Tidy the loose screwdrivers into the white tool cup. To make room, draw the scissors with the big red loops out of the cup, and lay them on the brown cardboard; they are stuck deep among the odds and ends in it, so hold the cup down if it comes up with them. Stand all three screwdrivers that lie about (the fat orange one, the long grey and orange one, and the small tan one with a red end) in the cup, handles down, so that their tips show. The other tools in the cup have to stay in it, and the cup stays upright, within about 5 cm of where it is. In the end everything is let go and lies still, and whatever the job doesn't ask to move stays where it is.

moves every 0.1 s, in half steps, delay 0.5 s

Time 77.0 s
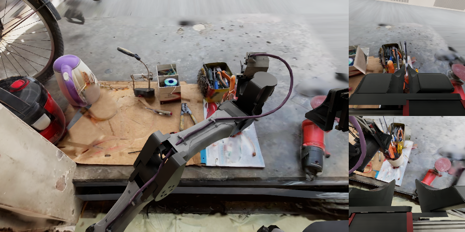C553 R594604332476551582597503526059 L565615381522510597597493478014

L477386462511492486500
L448388448504488480508
L424394439497482470508
L390426453484476459505
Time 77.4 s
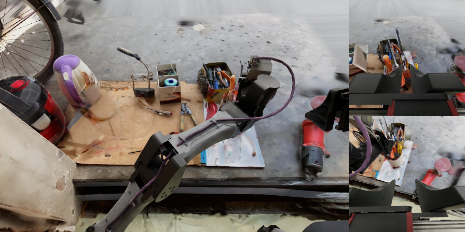C553 R594604332476551582597503526059 L566619378525516596597498475024

L371458472474470446500
L365490488467466441500
L364504504465462437500
L376508505466462434500
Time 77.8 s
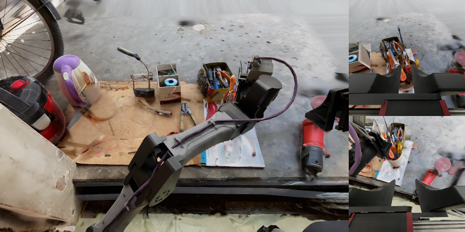C553 R594604332476551582597503526059 L562617372524521595597501476031

L387508502468464435500
L393506503471464436500
L394510507472462438500
L396516511471460441500
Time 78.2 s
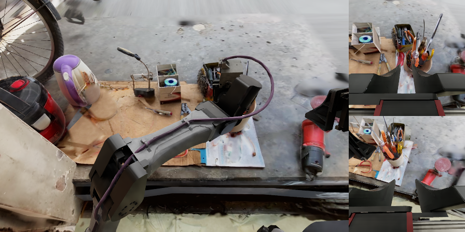C553 R594604332476551582597503526059 L540621366513538592599488491034

L396522515467458442500
L401526526467456445500
L404526536467452445500
L412534556468450449500
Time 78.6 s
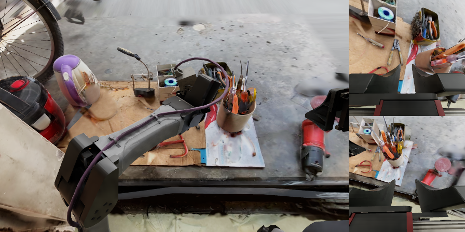C553 R594604332476551582597503526059 L515633365504558581594470516034

L419550575464448453500
L436552600468448458500
L444542614474448461500
L460528618482454467500
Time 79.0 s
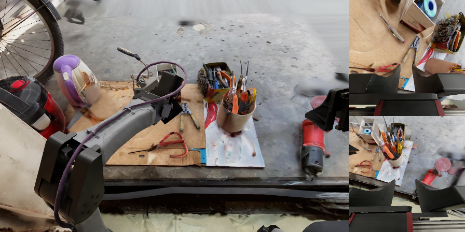C553 R594604332476551582597503526059 L492644365500576565579460547034

L465522615489456472500
L479508597498466479500
L488498579504474485500
L498484559509482491500
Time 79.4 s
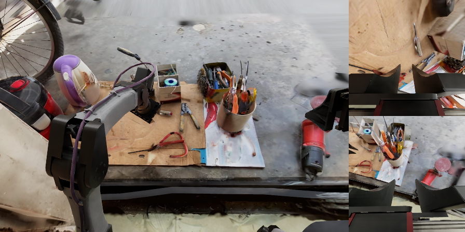C553 R594604332476551582597503526059 L474659371500592539555467577034

L500478551513486494500
L501478542513490496500
L499480538514490497500
L496484538513492498500
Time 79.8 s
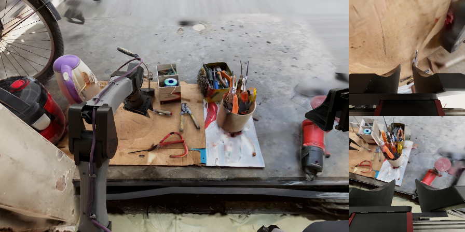C553 R594604332476551582597503526059 L467668382503597525536476590034

L498484537513492498500
L496484538513492498500
L496484538513492498500
L496484538513492498500
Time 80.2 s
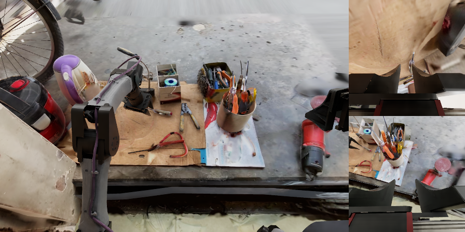C553 R594604332476551582597503526059 L467668384505597524532476591034

L496484538513492500500
L496484538513492500500
L495486531511492499500
L497486530511494499500
L497486530511494499500
L497486530511494499500
L496486529511494499500
L496486529511494499500
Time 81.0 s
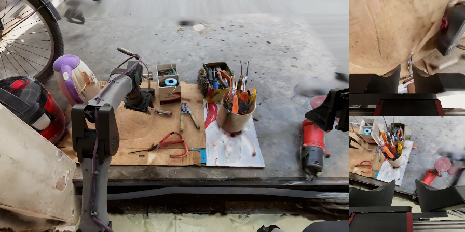C553 R594604332476551582597503526059 L467667385505597525531475592034

L496488529509496500500
L496488529509496500500
L495488527509494500500
L496488524509494500500
L495490522509494500500
L495490522509496500500
L495490522507496501500
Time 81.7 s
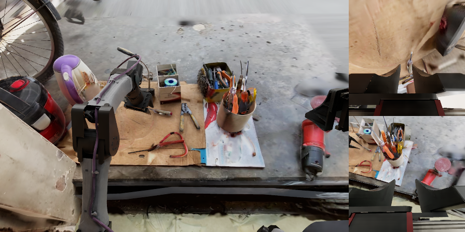C553 R594604332476551582597503526059 L467667386505596526531474591034

L494490521507496501500
L495490522507496501500
L494494525507496501500
L493500528509496500500
L495500527507496501500
L493502528507496501500
L493506530507496501500
L493504530509496500500
L493504532509496500500
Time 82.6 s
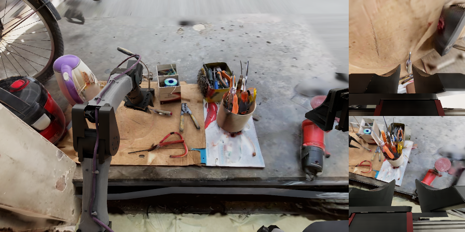C553 R594604332476551582597503526059 L467667386505596526531473591034

L493504532509496500500
L494506529509496500500
L494506529509496500500
L493506528509496500500
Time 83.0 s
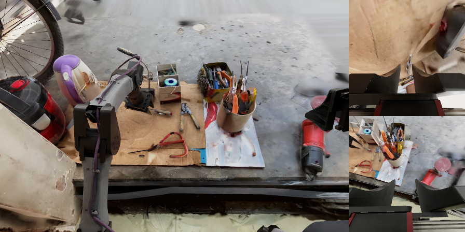C553 R594604332476551582597503526059 L467669387505597526531474592034

L494510525507496501500
L493516521507496501500
L493518517504496500500
L494520510
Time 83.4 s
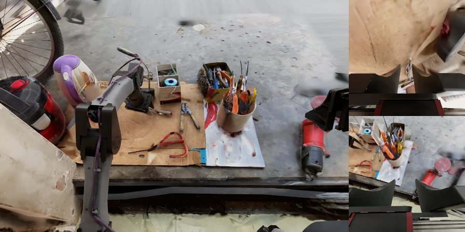C553 R594604332476551582597503526059 L467671388505596526530474592034

L492524506
L492528506
L500500500500500500500
L500500500500500500500
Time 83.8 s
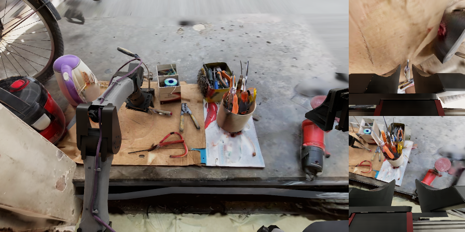C553 R594604332476551582597503526059 L467672390505596528530471591034

hold
hold
L493502504500498504488
L487502506501496506488
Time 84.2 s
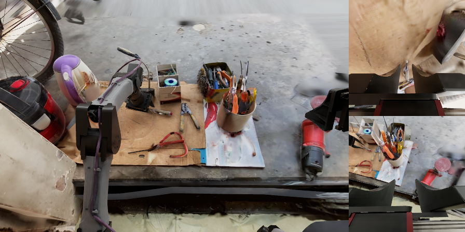C553 R594604332476551582597503526059 L467673391507595529530470591034

L489500510503496505471
L491500513504496505478
L491500513504496505492
L490500512504496505500
L491500513504496505500
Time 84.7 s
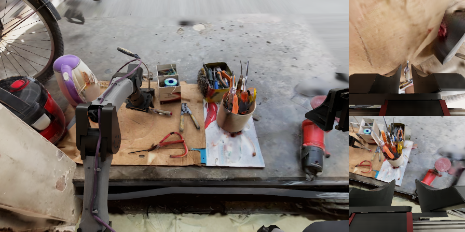C553 R594604332476551582597503526059 L467673390507596528530471591026

L490500512504496505500
L490486507504496505497
L487474502504496505497
L489440486505498506497
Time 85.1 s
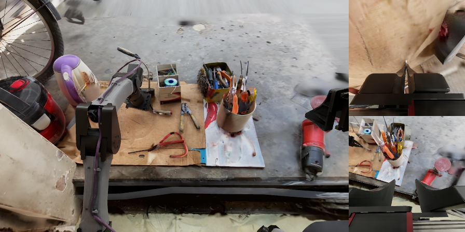C553 R594604332476551582597503526059 L467673390507596528530471591003

L490408471508500507497
L516378461520510513497
L544354463536520514497
L577350458545532520497
L602362450548540525497
L612378447548542530497
L609386449550542534497
L607386459552538534497
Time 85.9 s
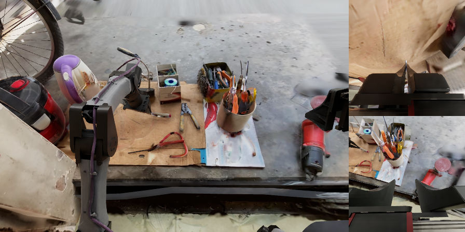C553 R594604332476551582597503526059 L467666382505597525532475591003

L606384466553536536497
L610382475556534537497
L611380481560532537497
L617366494566530535497
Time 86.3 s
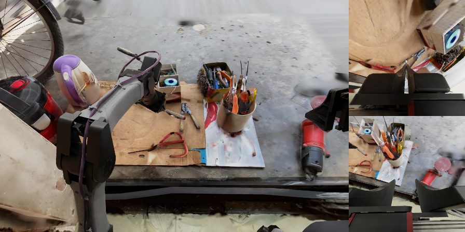C553 R594604332476551582597503526059 L486648372504590544554461574004

L621354501568528534497
L619362506569526536497
L619386511564524540497
L616410514561520548497
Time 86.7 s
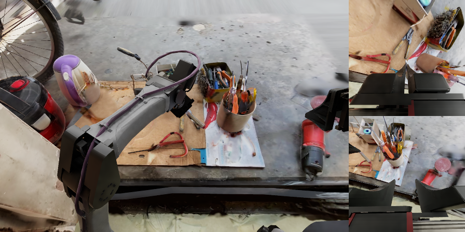C553 R594604332476551582597503526059 L509637363503579561578460549003

L619414520564518549497
L611418531565516551497
L600424536563512552497
L557454543546504544497
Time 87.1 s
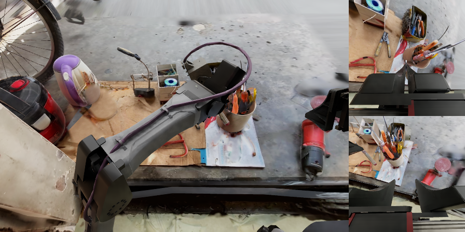C553 R594604332476551582597503526059 L534618360509557582590461517003

L523484547531500536497
L497492539518496523497
L491484531513496509497
L485472525511494499497
